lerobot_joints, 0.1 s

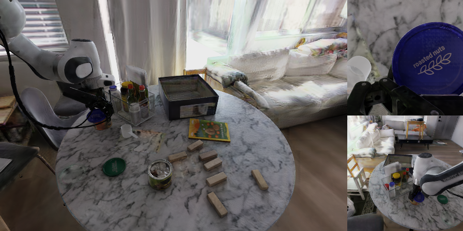R joints 9 26 5 -115 -4 142 8, 589 146 73, -1 0 -100, -13 99 1, 86. Camera 224 -507 569, 67 46 -58, 58 -82 1
{"j1.pos": 8.8, "j2.pos": 25.9, "j3.pos": 5.0, "j4.pos": -114.9, "j5.pos": -3.9, "j6.pos": 142.2, "j7.pos": 8.2, "grip.pos": 96}

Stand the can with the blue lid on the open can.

{"j1.pos": 5.6, "j2.pos": 16.8, "j3.pos": 4.6, "j4.pos": -118.5, "j5.pos": -2.4, "j6.pos": 136.8, "j7.pos": 3.5, "grip.pos": 52}
